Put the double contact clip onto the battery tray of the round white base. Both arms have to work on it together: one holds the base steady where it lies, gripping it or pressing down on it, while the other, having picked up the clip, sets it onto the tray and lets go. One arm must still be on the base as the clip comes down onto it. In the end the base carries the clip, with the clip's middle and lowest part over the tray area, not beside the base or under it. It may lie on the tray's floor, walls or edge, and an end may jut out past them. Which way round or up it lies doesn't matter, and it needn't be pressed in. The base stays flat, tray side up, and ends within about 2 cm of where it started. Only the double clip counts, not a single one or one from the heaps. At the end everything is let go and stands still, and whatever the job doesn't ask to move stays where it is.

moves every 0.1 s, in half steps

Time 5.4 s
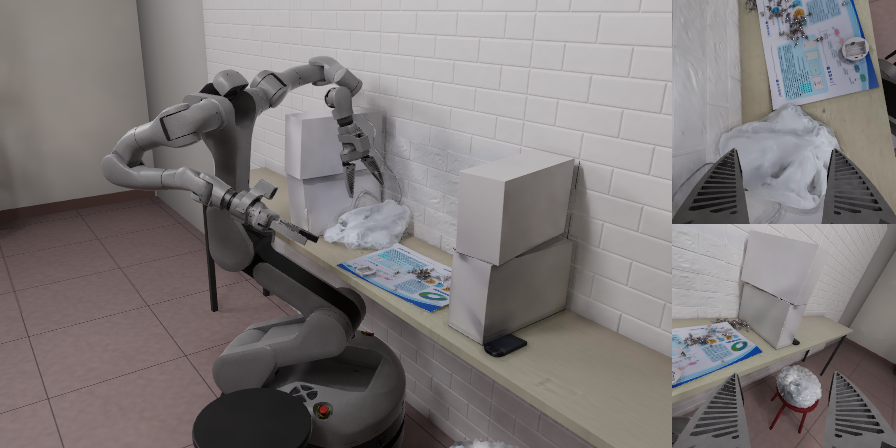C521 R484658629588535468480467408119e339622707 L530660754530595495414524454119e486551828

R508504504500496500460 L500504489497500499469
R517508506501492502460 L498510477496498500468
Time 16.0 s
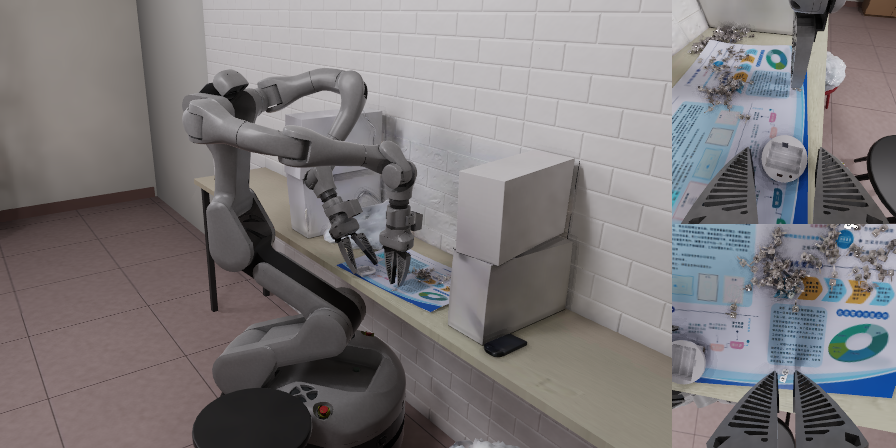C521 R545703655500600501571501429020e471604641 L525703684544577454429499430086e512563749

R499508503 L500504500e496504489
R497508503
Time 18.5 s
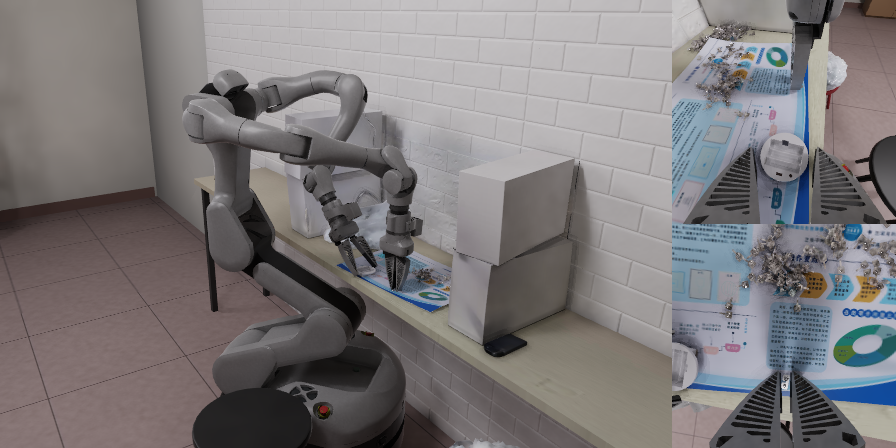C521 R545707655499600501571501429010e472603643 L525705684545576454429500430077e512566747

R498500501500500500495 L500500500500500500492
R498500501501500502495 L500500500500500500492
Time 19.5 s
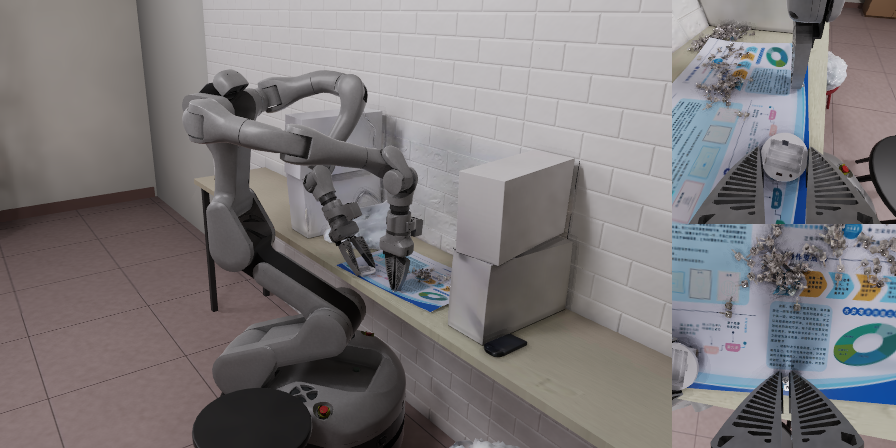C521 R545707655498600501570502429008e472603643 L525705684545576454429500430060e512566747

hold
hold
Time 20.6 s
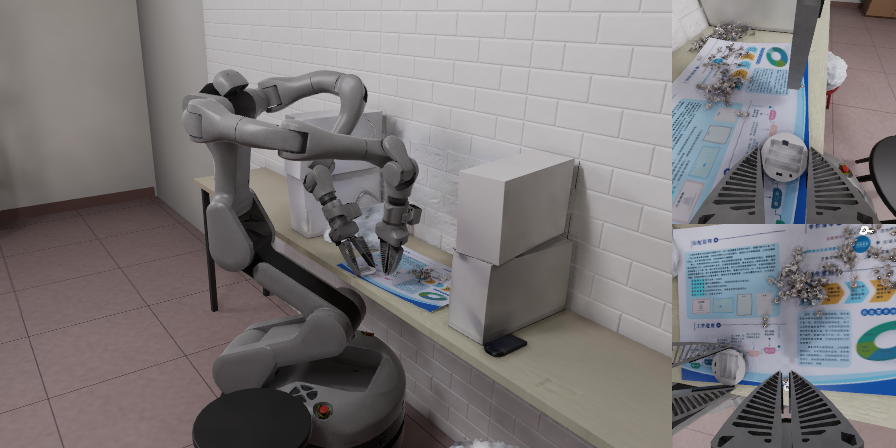C521 R539698665493598520562520425008e471599638 L525705684545576454429500430060e512566747

R460500553526514512500
R468502535519510510500
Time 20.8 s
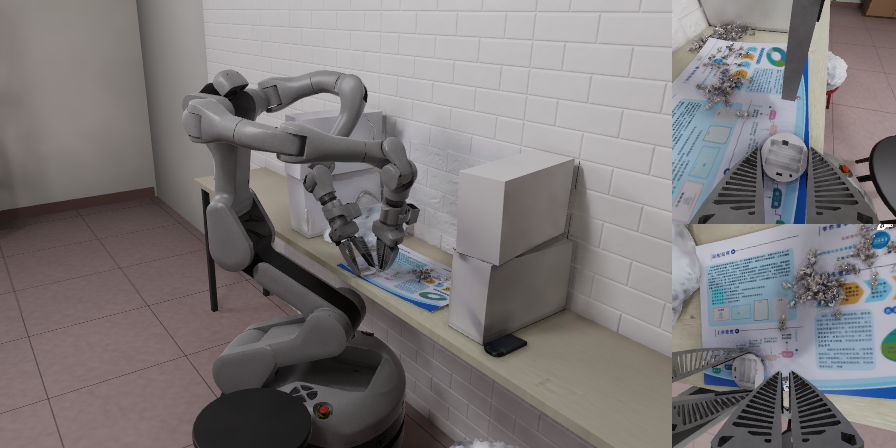C521 R536697671490595528558529424008e470601637 L525705684545576454429500430060e512566747

R471508530514508510500e495502491
R470510541517510511500e495504493
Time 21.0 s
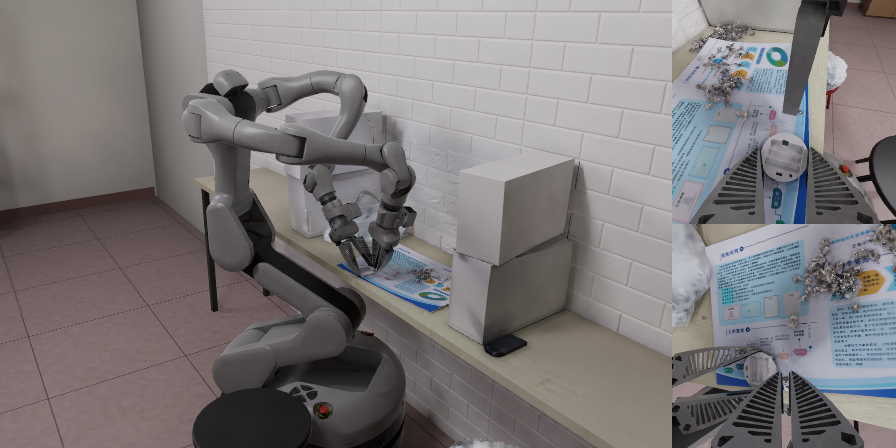C521 R532698675487593535554536424008e469601637 L525705684545576454429500430060e512566747

R480504533515510507500
R487504518510506503500
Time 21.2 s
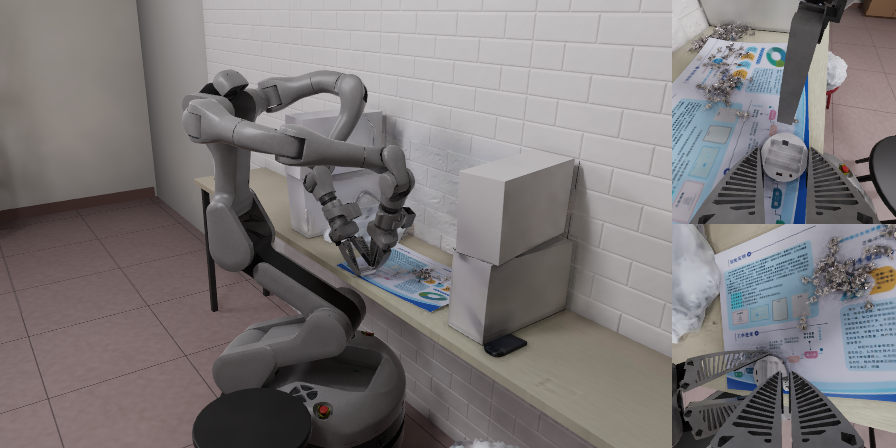C521 R530699678486591539552540425008e469602636 L525705684545576454429500430060e512566747

R486510514506504504500
R485510518507504506500
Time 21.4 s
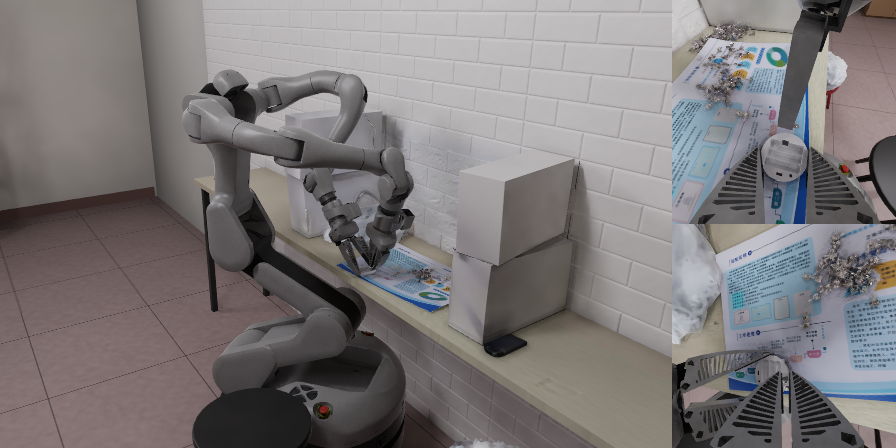C521 R529700679486590541550542425008e469603636 L525705684545576454429500430060e512566747

R484510521508504505500
R487508518506502504500
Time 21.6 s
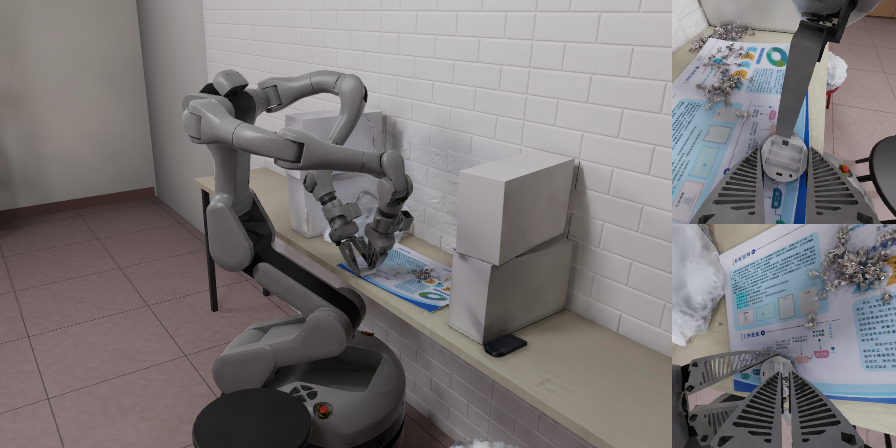C521 R528700681485589544549545425008e468604636 L525705684545576454429500430060e512566747

R490508512503502503500e501494497
R492506512505502502500e500490496
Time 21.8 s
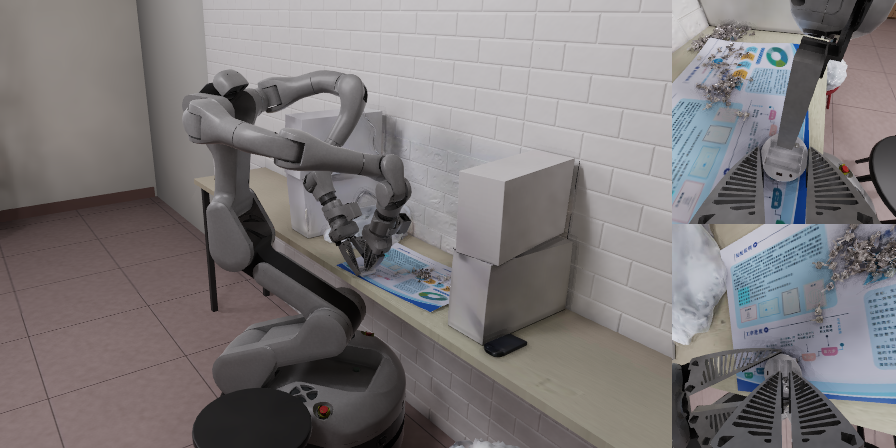C521 R526702683483588545547548426008e468604636 L525705684545576454429500430060e512566747

R506498504
R502500506502502499500
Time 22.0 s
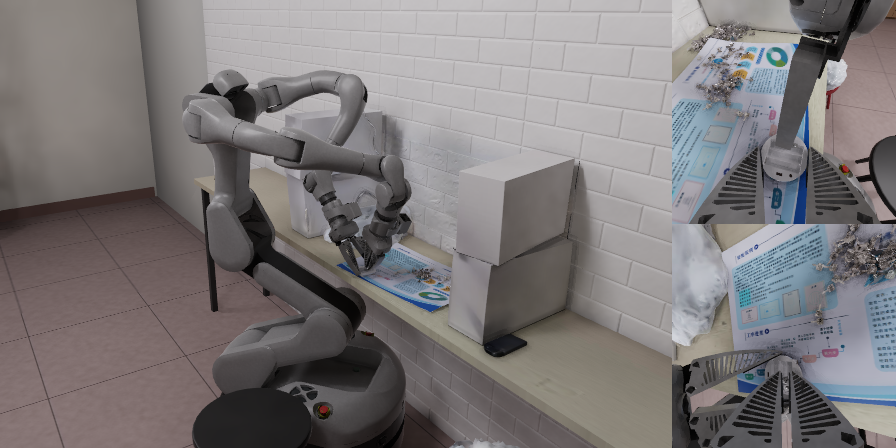C521 R526702683484587546547548426008e468604636 L525705684545576454429500430060e512566747

R499502509503502501500
R495504508
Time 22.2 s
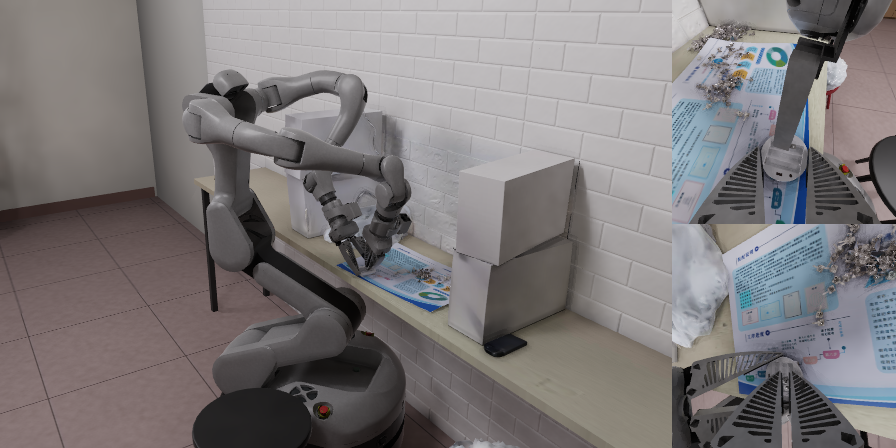C521 R526702684484587547546549426008e468604636 L525705684545576454429500430060e512566747

R496502506
R497500503
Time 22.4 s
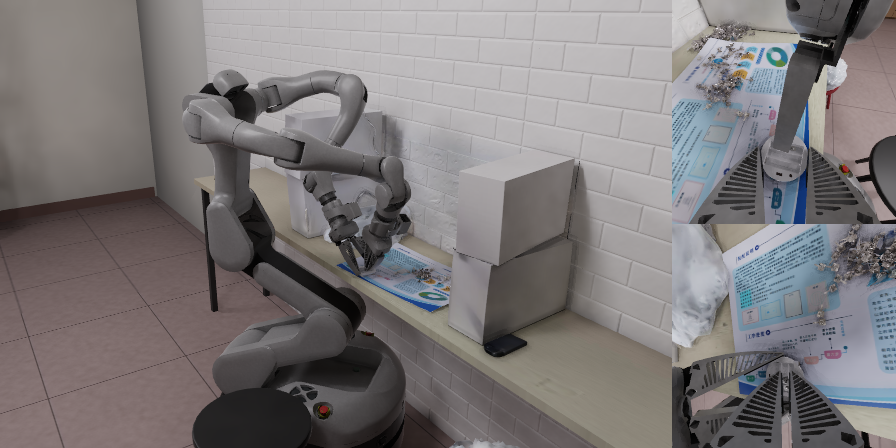C521 R526702684484587547546549426008e468604636 L525705684545576454429500430060e512566747

hold
hold
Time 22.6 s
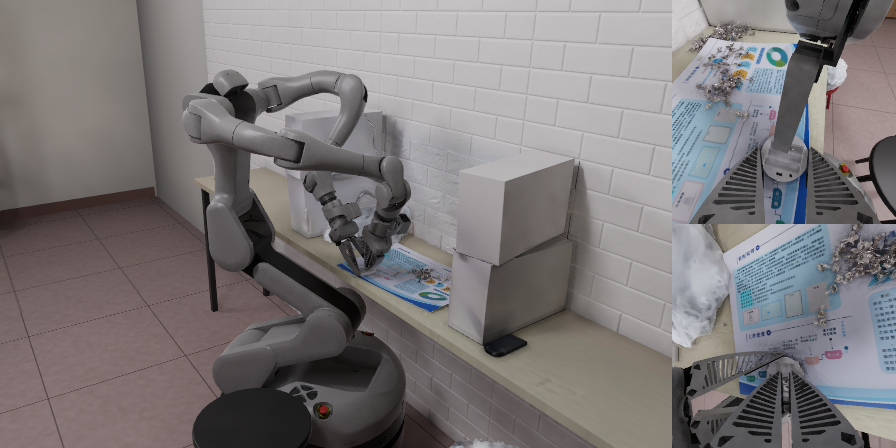C521 R526702684484587547546549426008e468604636 L525705684545576454429500430060e512566747

hold
R497504503503502501500
R495506504
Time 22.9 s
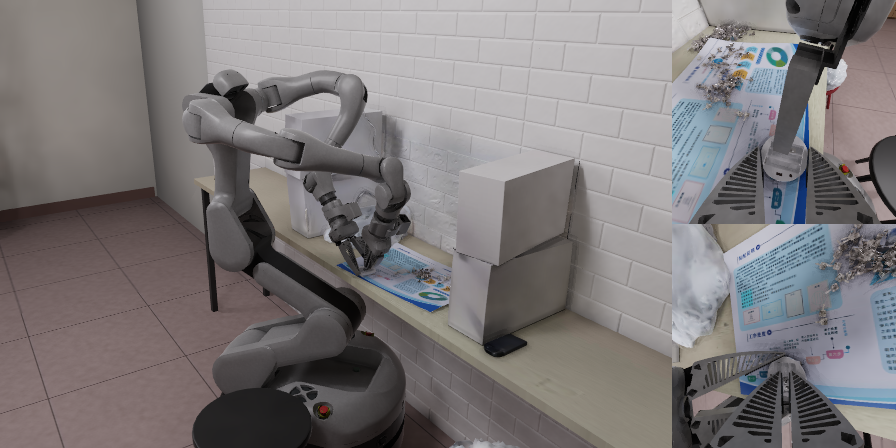C521 R525703684483586548546550426008e468605636 L525705684545576454429500430060e512566747

R493508505503502503500
R495506504
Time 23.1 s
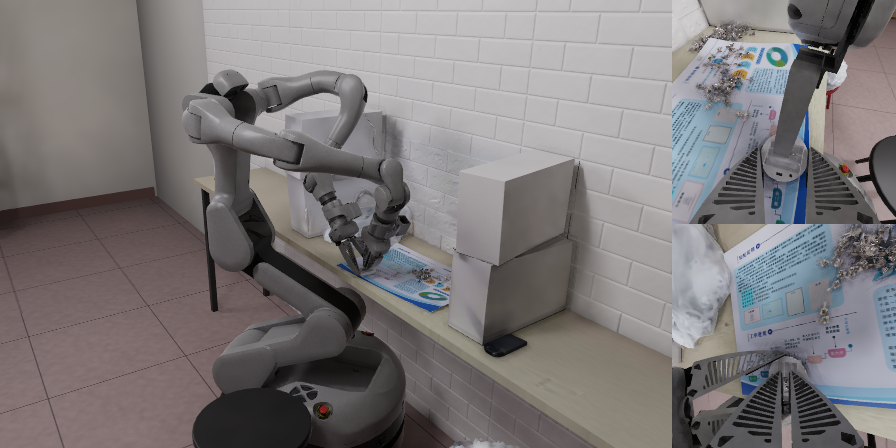C521 R525703685483586549545551426008e468605636 L525705684545576454429500430060e512566747

R499508503
R499510503
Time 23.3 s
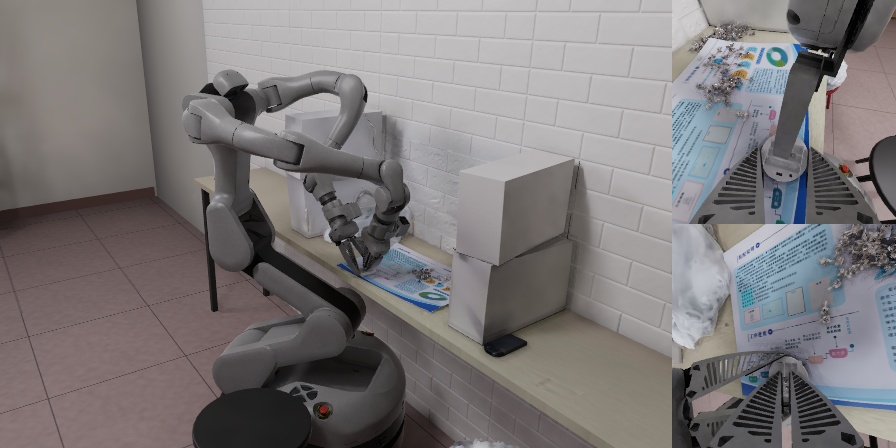C521 R524704685483585549544551426008e468605636 L525705684545576454429500430060e512566747

R499510503e502492499
R500510504e504490499
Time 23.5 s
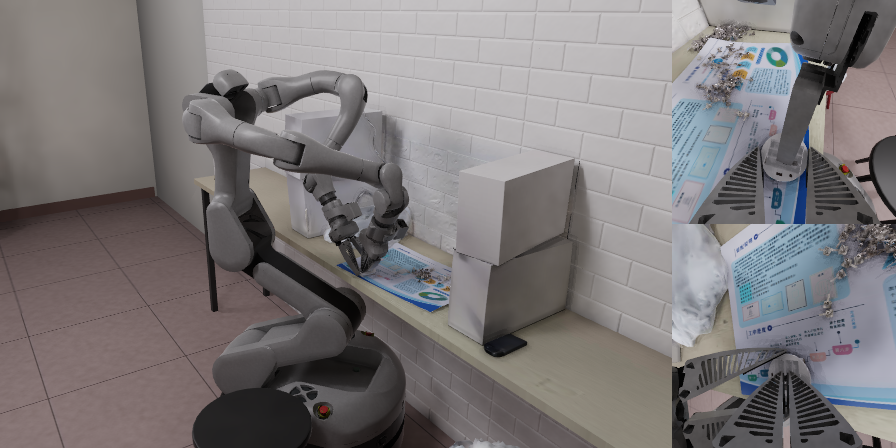C521 R523705686482585549544552427004e468605636 L525705684545576454429500430060e512566747

R500500500500500500496
R500500500
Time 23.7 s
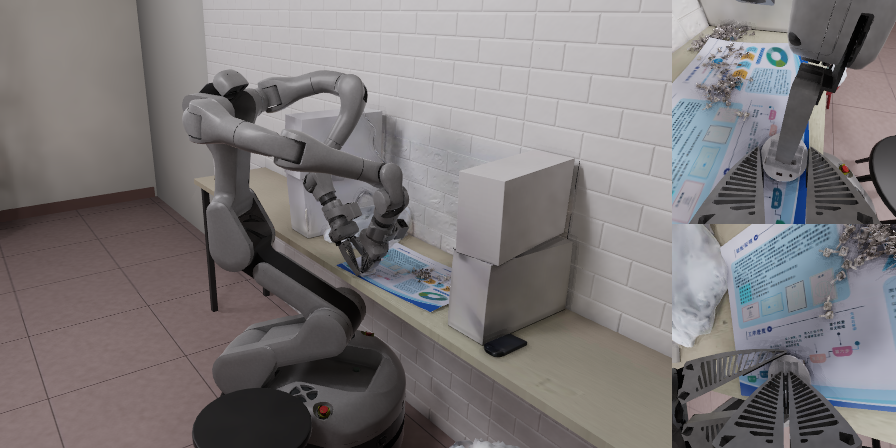C521 R523705686482585549544552427003e468605636 L525705684545576454429500430060e512566747

hold
hold
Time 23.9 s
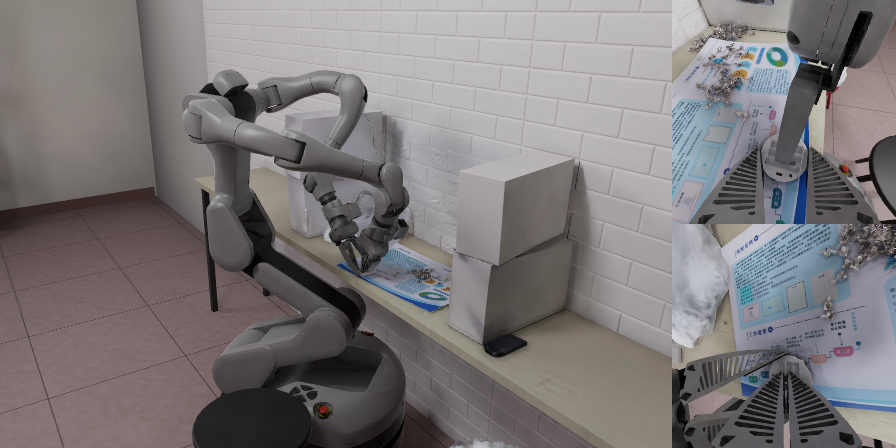C521 R523705686481585550543552427003e468605636 L525705684545576454429500430060e512566747

R501500497499500498512
R501500497499500498512
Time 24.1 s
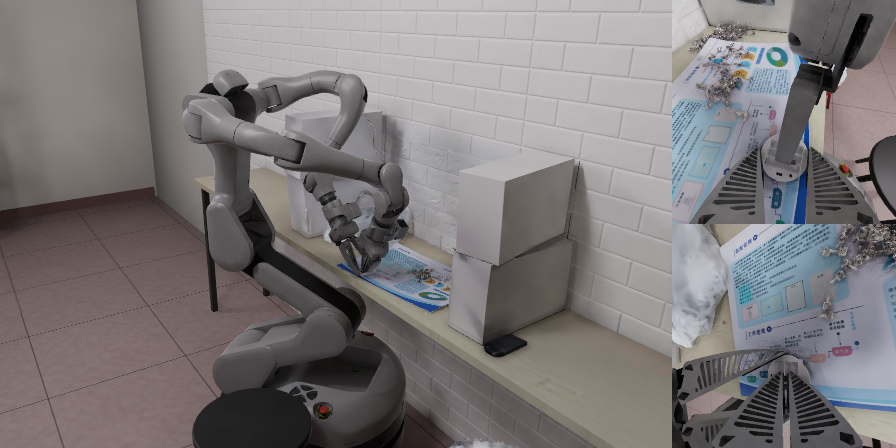C521 R523705686482585549543552427007e468605636 L525705684545576454429500429060e512566747

R502498499500500500510
R503500497
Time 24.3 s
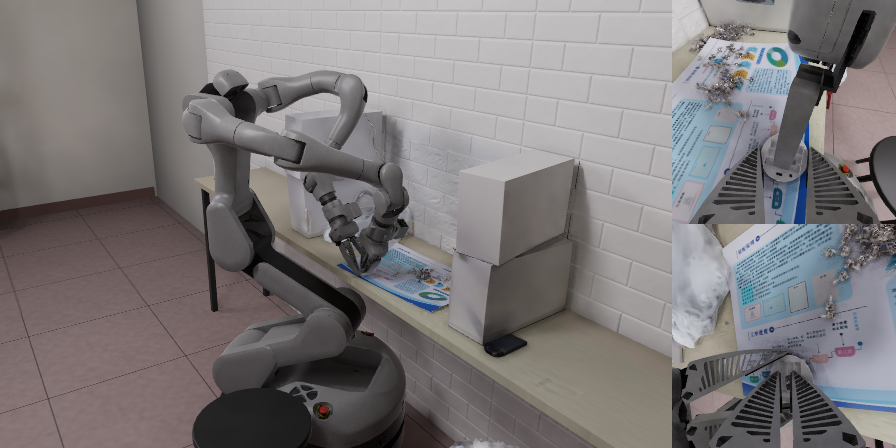C521 R523705687481585550543553427012e468605636 L526705684546576454429500429060e512566747

R502500495
R502500495
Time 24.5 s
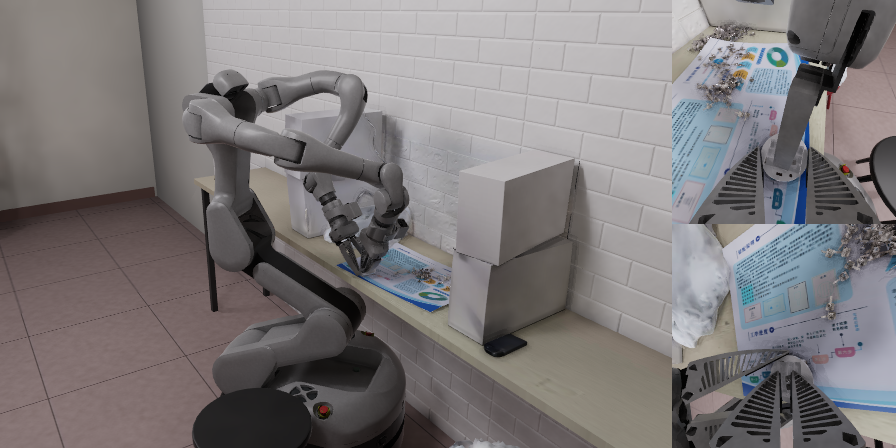C521 R523705687481585550543553427012e468605636 L526705684546576454429500429060e512566747

R502502495
R502502495
R503502497
R501502497
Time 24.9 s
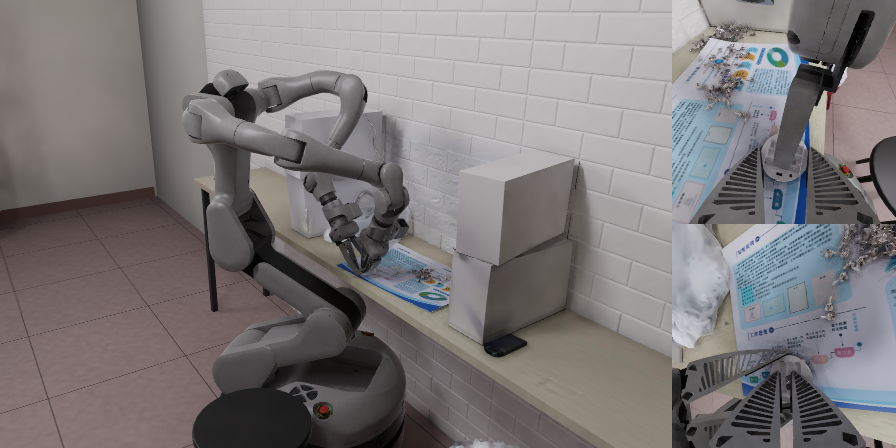C521 R523705687482585550543552427012e468605636 L526705684546576454429500429060e512566747

R503490490 L498500501501500502527
R505480485 L498500501501502502527
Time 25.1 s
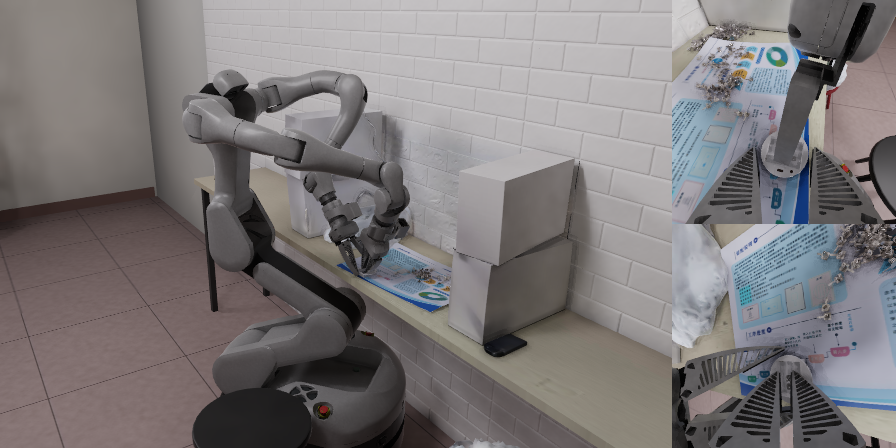C521 R524704685482585549544551426013e468604636 L525705684545577454429500430078e512566747

R503474486 L500496500501502502516
R502472489 L501492502
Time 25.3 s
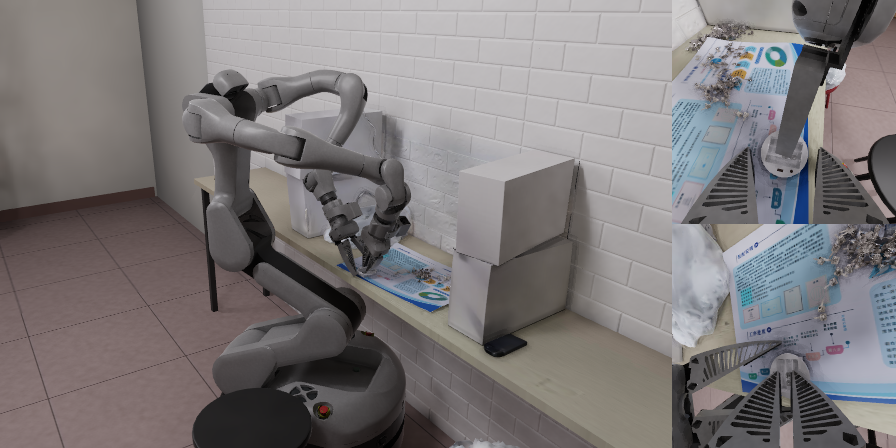C521 R524702683482585549544551426013e468602635 L525705684544577454429499430086e512565747

R502472489 L499488503
R503472490 L498488501
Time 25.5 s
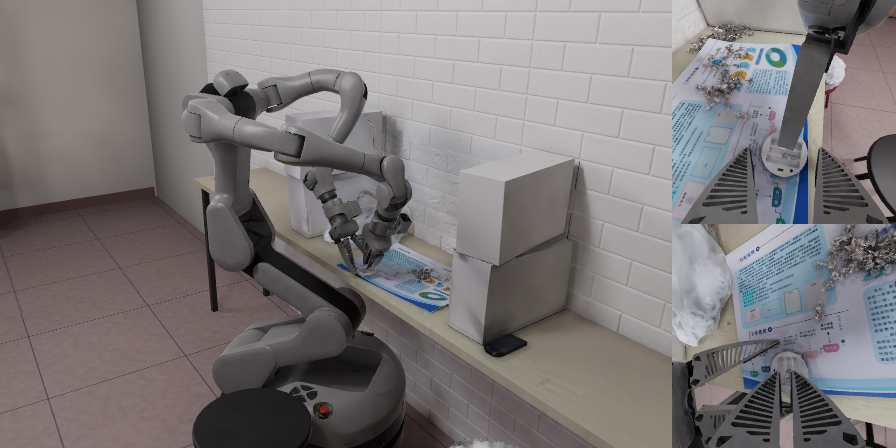C521 R525699682482585549544551426013e469601635 L525704684544577454428499430086e512564748

R502478493 L501490502
R507466485500500500522 L498472505
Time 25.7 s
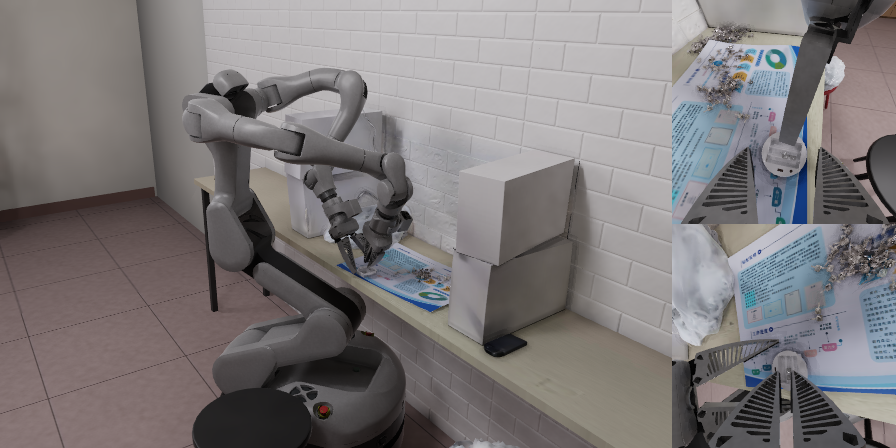C521 R525697681482585549544551426019e469599634 L525702685544577454428499430086e512562749

R512450476500500500522e507460495 L493454509503498503500
R518446474502500499511e509460501 L495448510506498504500
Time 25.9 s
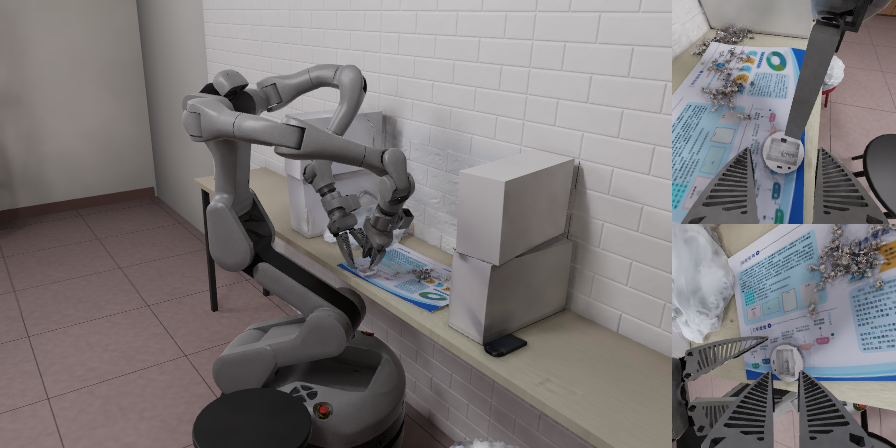C521 R526693677481586548543551426034e469596634 L524698686543578455429499430086e511557751

R526446484 L496450508507500506500
R515470494 L499470503
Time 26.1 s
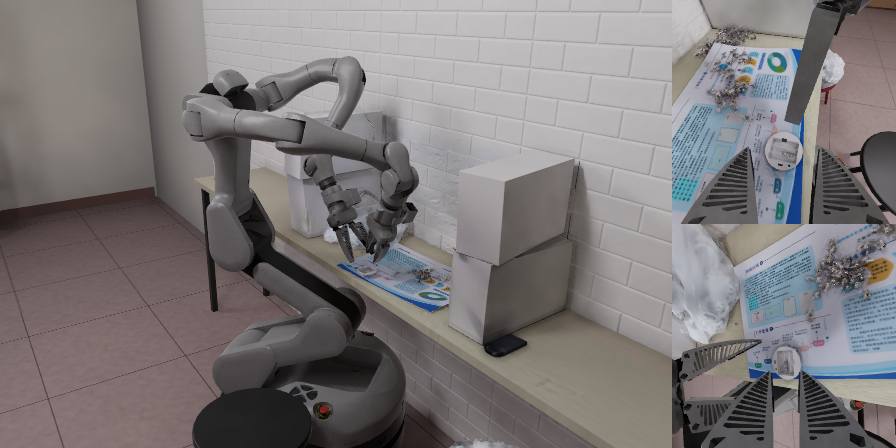C521 R528688675482585549544551426034e470593634 L523694686542580457429499430086e510552753

R508488504 L504486500
R500496506
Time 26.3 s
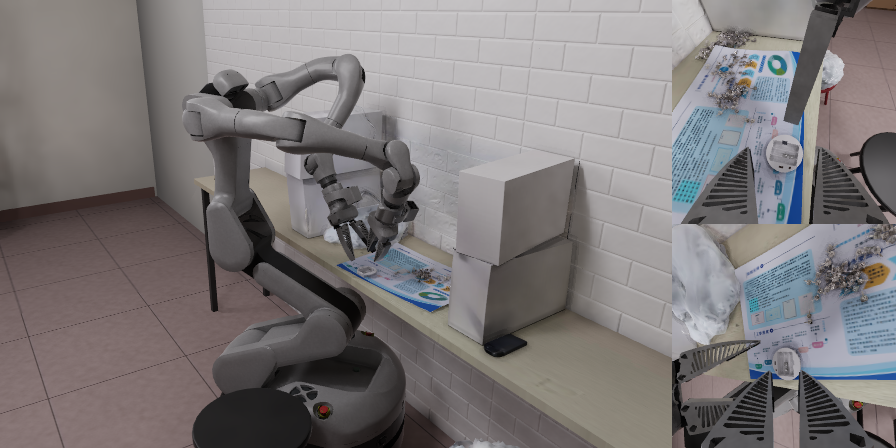C521 R529688675482586549544551426034e470593634 L523693686542580457429499430086e510550754

R500498504
R498498505
R498498505
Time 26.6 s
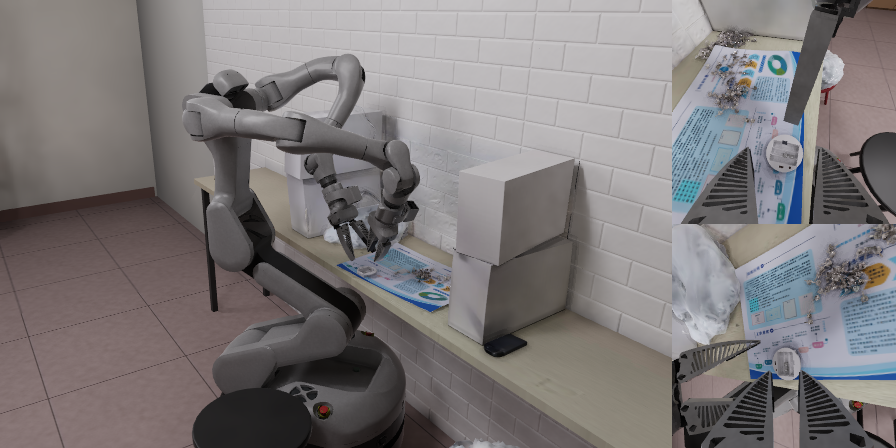C521 R529688675482585549544551426034e470593634 L523693686542580457429499430086e510550754

R500498504
hold
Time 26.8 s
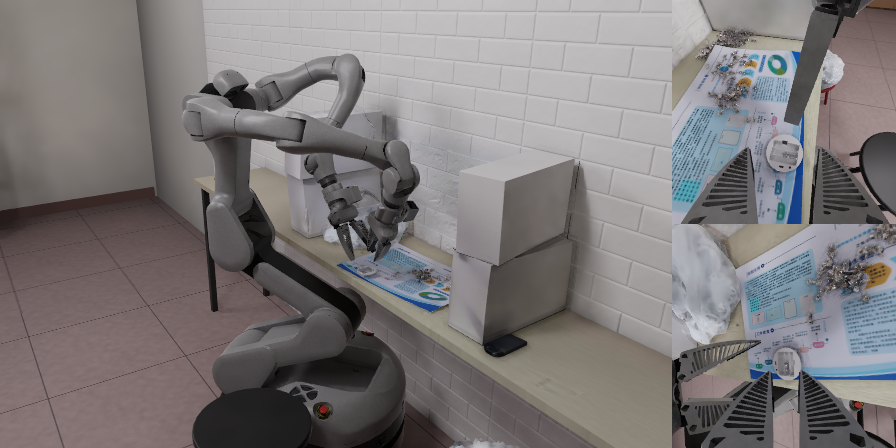C521 R529688676482585549544551427034e470593634 L523693686542580457429499430086e510550754

hold
hold
